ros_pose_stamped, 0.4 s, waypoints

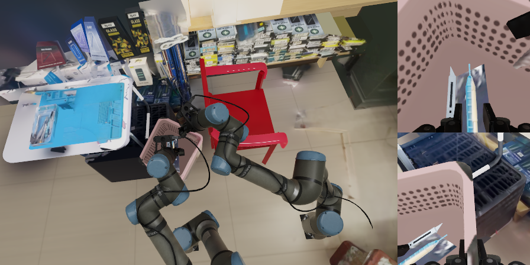R 466 293 577, 30 55 -78, 81 -58 -10, 12. L 382 351 529, 54 -3 -84, -5 -100 0, 27. Camera -21 171 1516, 43 4 -90, -10 -99 -9
right_pose: {position: {x: 0.4664, y: 0.2933, z: 0.5769}, orientation: {x: -0.848, y: -0.414, z: -0.269, w: 0.191}}
right_gripper: {position: 0.0123}
left_pose: {position: {x: 0.3819, y: 0.3510, z: 0.5292}, orientation: {x: 0.959, y: -0.024, z: 0.281, w: 0.008}}
left_gripper: {position: 0.0266}

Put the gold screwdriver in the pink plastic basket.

right_pose: {position: {x: 0.4663, y: 0.2933, z: 0.5767}, orientation: {x: -0.848, y: -0.415, z: -0.269, w: 0.191}}
right_gripper: {position: 0.0000}
left_pose: {position: {x: 0.3826, y: 0.3511, z: 0.6822}, orientation: {x: 0.959, y: -0.024, z: 0.282, w: 0.008}}
left_gripper: {position: 0.0267}
